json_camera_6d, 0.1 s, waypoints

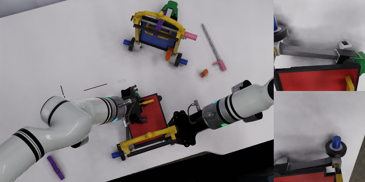R 82 111 862, -61 38 69, 30 92 -24, 10. L 10 35 897, 43 -3 90, -30 -95 11, 6. Camera 978, 0 -26 -97
{"right": {"position": [0.082, 0.111, 0.862], "rotation": [0.731, -0.065, 0.680, 0.304, 0.922, -0.238], "gripper": 0.010}, "left": {"position": [0.010, 0.035, 0.897], "rotation": [-0.850, 0.319, 0.420, -0.301, -0.947, 0.111], "gripper": 0.006}}

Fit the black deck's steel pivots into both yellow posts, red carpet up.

{"right": {"position": [0.081, 0.111, 0.863], "rotation": [0.729, -0.071, 0.681, 0.305, 0.925, -0.229], "gripper": 0.000}, "left": {"position": [0.007, 0.036, 0.897], "rotation": [-0.850, 0.320, 0.418, -0.301, -0.947, 0.112], "gripper": 0.000}}
